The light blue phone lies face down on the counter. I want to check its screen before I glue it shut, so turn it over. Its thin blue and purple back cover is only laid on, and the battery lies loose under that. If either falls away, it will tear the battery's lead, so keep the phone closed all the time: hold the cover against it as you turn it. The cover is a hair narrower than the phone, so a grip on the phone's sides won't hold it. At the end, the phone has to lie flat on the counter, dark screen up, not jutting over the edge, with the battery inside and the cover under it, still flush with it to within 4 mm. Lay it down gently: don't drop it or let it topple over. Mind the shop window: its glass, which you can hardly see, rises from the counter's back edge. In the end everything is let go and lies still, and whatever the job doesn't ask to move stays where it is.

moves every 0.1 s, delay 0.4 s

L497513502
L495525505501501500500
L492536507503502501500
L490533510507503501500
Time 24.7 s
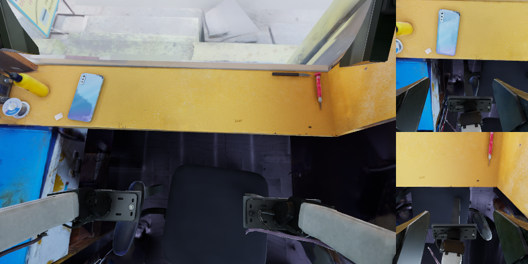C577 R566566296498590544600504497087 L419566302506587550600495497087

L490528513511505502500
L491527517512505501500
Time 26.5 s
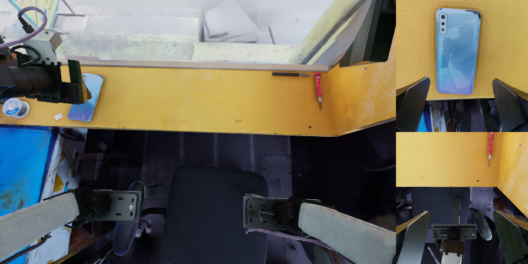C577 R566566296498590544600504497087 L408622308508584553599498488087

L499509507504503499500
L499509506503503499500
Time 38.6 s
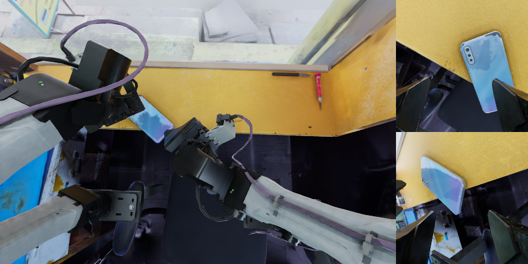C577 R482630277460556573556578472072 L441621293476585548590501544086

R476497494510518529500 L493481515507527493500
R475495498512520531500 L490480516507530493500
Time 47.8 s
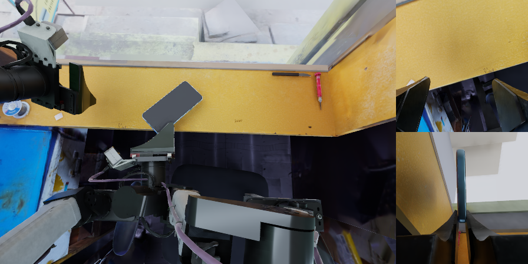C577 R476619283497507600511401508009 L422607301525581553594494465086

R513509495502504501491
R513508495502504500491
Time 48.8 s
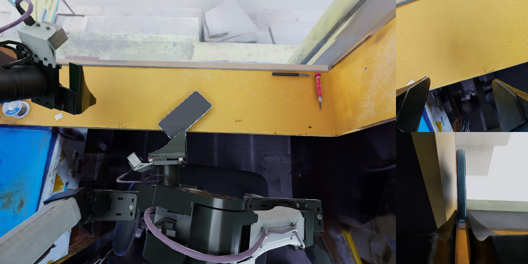C577 R482633282499506600498400506009 L422607301525581553594494465086

R505500497501503502491
R504498497502503503491
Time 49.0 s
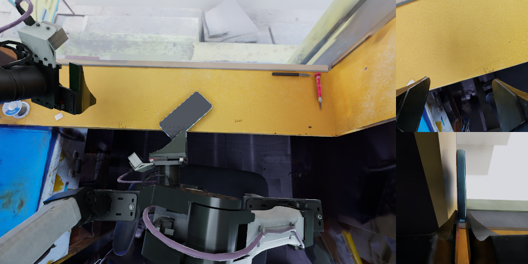C577 R483635282499506600498400506009 L422607301525581553594494465086

R504497497502503503491
R504496497502503503491
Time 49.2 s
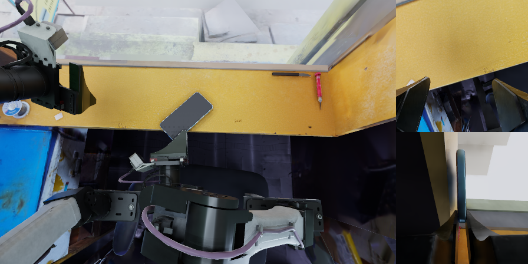C577 R483635282500506600497400506009 L422607301525581553594494465086

R503494497501503503491
R503495497501503503491
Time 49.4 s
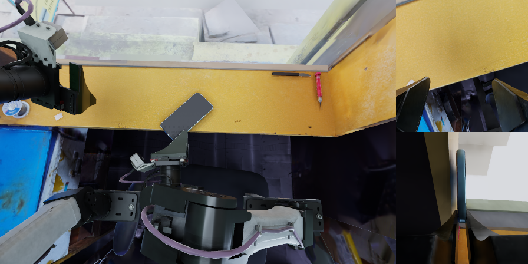C577 R483636282500506600497400506009 L422607301525581553594494465086

R502496498
R501496499
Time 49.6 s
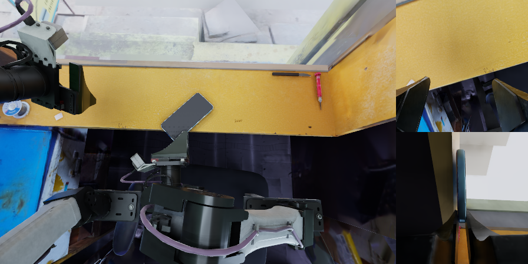C577 R483636282500506600497400506009 L422607301525581553594494465086

R499496499
R498497499
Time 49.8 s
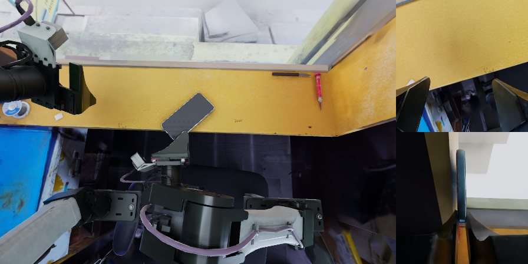C577 R484636282501506600498400506009 L422607301525581553594494465086

R498497499
R497497500
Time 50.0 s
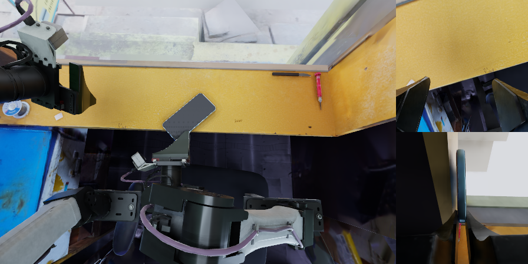C577 R485636281503505600498400505009 L422607301525581553594494465086

R498497500
R498498500
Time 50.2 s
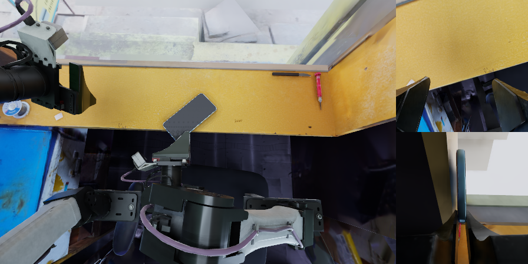C577 R485636281503505600499400505009 L422607301525581553594494465086

hold
hold
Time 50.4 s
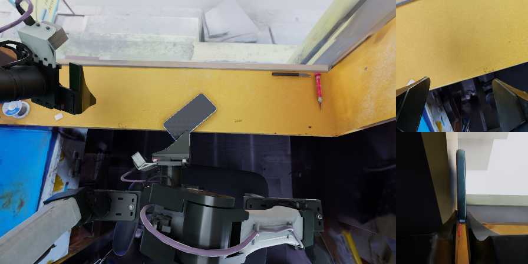C577 R485636281503505600499400505009 L422607301525581553594494465086

hold
R499503500
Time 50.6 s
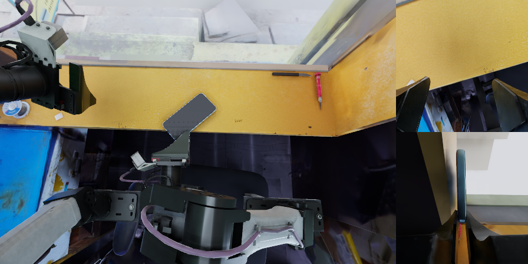C577 R485635281503505600500400505009 L422607301525581553594494465086

R499505500
R499507500
